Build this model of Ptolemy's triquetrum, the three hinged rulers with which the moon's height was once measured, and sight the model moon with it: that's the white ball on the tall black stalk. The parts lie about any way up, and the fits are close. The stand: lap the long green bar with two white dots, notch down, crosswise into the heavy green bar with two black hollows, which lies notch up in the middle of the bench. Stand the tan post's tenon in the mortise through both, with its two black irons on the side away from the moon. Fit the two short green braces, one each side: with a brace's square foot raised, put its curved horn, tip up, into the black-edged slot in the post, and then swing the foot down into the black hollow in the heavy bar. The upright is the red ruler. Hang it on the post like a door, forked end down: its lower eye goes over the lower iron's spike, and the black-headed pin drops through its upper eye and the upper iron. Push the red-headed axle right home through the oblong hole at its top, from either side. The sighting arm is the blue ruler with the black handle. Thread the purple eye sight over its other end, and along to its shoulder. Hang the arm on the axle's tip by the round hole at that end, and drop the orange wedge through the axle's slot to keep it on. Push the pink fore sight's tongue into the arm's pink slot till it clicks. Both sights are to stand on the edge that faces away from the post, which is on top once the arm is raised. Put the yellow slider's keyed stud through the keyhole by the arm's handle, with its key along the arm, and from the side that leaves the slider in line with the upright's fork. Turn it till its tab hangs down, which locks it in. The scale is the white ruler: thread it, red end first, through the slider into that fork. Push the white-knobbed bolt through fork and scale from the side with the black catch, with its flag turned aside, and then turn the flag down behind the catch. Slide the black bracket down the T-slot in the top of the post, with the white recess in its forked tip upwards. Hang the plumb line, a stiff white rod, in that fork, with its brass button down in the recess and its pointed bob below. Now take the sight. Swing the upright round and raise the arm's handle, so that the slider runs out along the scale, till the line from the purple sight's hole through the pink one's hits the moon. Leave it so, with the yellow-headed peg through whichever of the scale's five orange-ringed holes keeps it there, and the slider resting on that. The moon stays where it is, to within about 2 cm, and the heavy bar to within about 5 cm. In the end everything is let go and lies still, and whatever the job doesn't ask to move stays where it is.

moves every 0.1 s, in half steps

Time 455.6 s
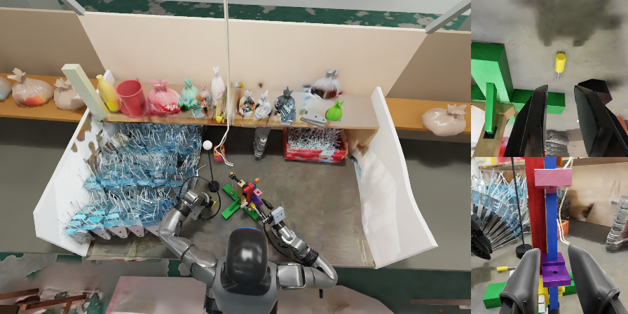C557 R525738353441492581581500559024e585747284 L474770364523593528422500563024e443722318

R475500534 L511554519503498499500
R478502529 L512558522e514510512
R486506522 L509554523e516504515
R493504510 L507542514
R497500505 L506532506
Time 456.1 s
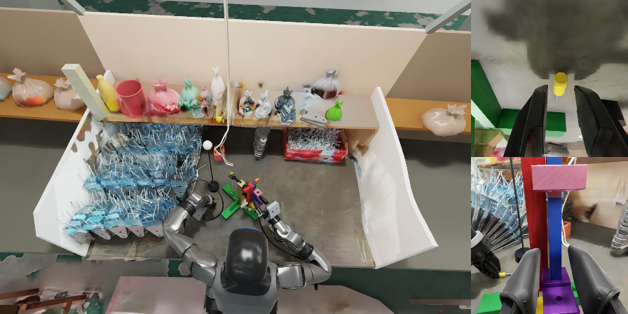C557 R521738358441493580581500559024e582749290 L476780368523593530422499562024e446725320

R499498502503500499476 L504514505500500500476
R499498502503500499476 L502508501500500500476
R499496502504500501490 L500504500500500500490
R499496502502500501491 L500502500500502500490
R499496502502500501491 L500504500499502502490
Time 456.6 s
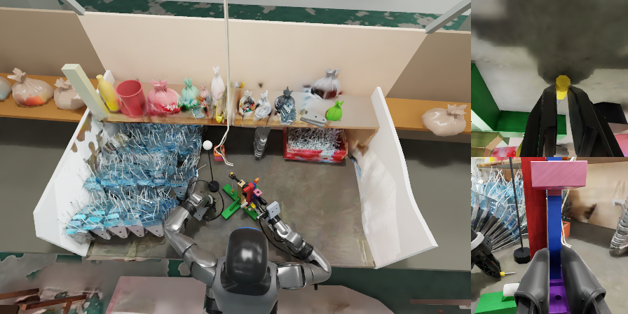C557 R521739358441492580581500559010e582750290 L477782368524592530422500562010e446726321

R497496501 L498504499
R497496501 L498502499
R497496501
R497496501
R497496501
R497496501
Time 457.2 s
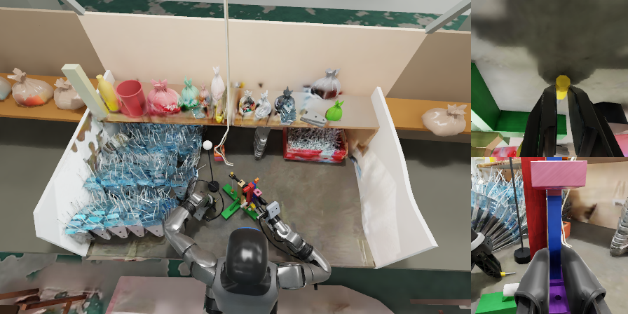C557 R521739358441492580581500559010e582749290 L477782369524592530422500562010e447726321

R499496502
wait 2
R501496498499498497491
R504498498496496495491
R506498494489494491491
R510498492485494490491
R511498491483492489491
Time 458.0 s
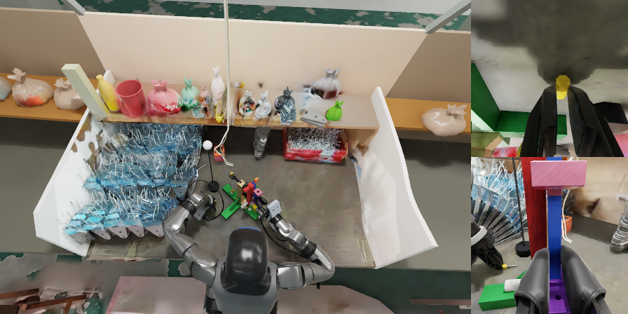C557 R522738357438500579579499562010e584745291 L477782368523593530422500563010e447725321

R511496491483492489491 Le501482503
R512496493484492487491 Le501480503
R512496493483492486491 L502504497
R512496493483492486491 L501504498
R512496493484492487491
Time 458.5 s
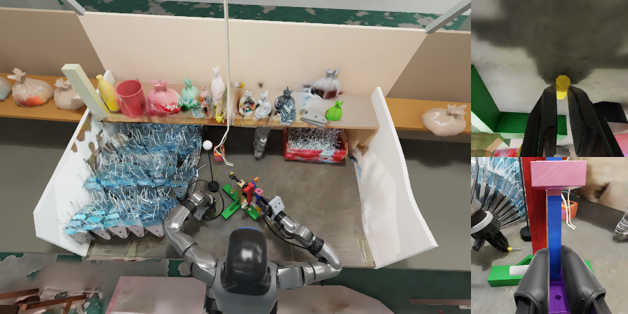C557 R524737356434515574574498567010e588737293 L477782369523593530423499563010e447723322

R513496494484494487491
R517494497483494486491
R517494497483494486491
R517494497483494486491 Le502488501
R517494497484494487491 Le501486503
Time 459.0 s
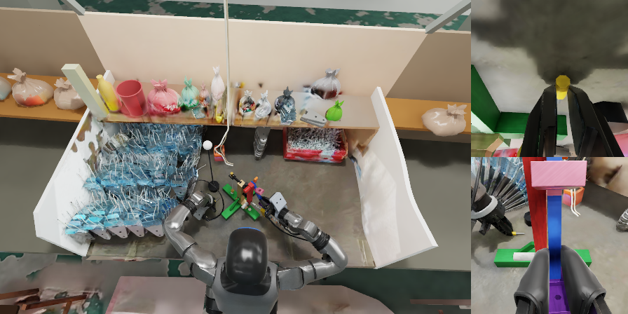C557 R526736354432529568570498571010e590729294 L477782369522593530423498563010e447723322

R517494497486494486491 L501504496
R517494499486494486491 L501502498
R517492499484494485491 L501502498
R517492499483494486491 L501492498
R519494500483494486491 L501480498
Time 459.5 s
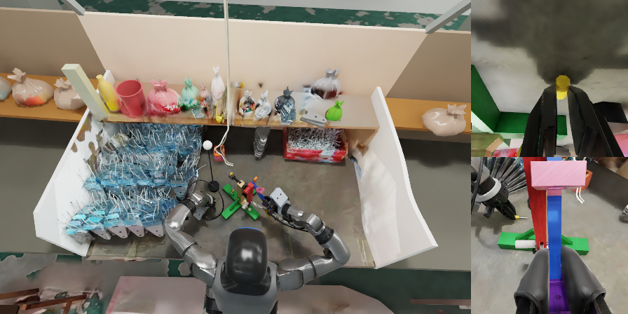C557 R529734353433545559564497577010e589721298 L476781368522593529422499563010e447721322

R518494502484496487491 L505454496499498494490
R519492503484496485491 L511432498502498489490
R518492502484496485491 L537420481500496474490
R518492502484496485491 L556420463499496458490
R519492503486496486491 L584422443495494439490
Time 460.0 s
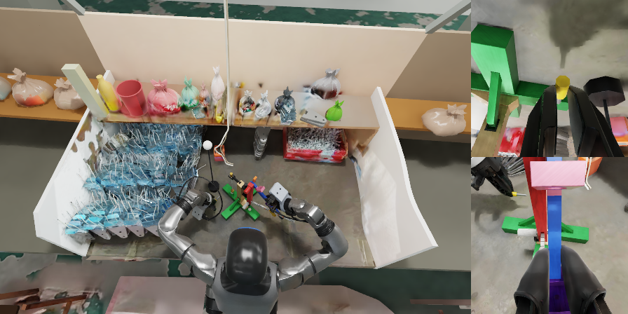C557 R531732353435559549559497581010e587716303 L480768364534590529420510560010e443716318

R519492503487496484491 L603424434491494427490
R520492506487496484491 L617422429486494424490
R518492505487496484491 L620416431484492422490
R519492508487498484491 L619418432476490424490
R517490507487498484491 L617418436470488425490
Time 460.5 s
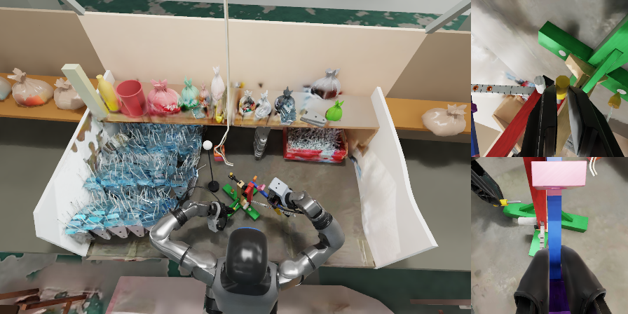C557 R533730353440569541554497584010e583710307 L501756349570567523433553552010e438715311

R517492507487498484491 L616420445464490431490
R519492508487498484491 L614424448460492433490
R519492508489496483491e483458501 L605432457458496441490
R516490508489496483491e481458500 L595436465457496445490
R514492507489496483491 L583442476460498455490
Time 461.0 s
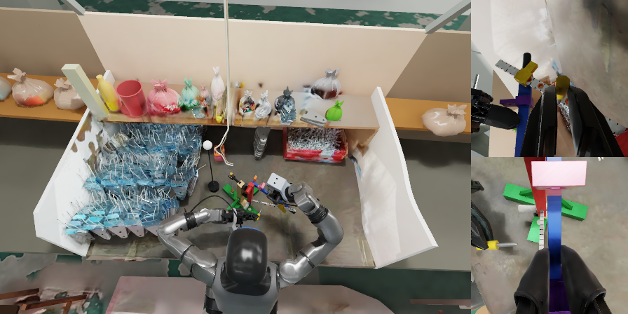C557 R535727353449580531548497588010e579701309 L528741336595530508469591526010e443722318

R515490510489498483491 L571450483463498461490e541524536
R515490510489498483491 L557460490471498471490e535516530
R513492509490498486491 L545466494474496478490
R512494508494500491491 L530476498481496485490
R508496506494502494491 L519480500488498490490
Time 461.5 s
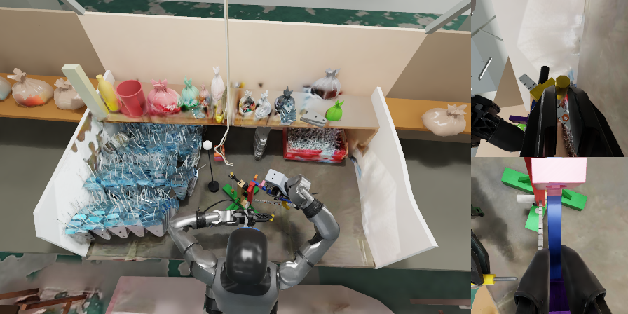C557 R537725355457587524544497590010e575696310 L539734333599514504486599508010e450727324

R505498503 L509484501494498494490
R505498503 L504488505498498496490
R503500502 L501490506
R502498504 L501490503
R501498503 L501490503
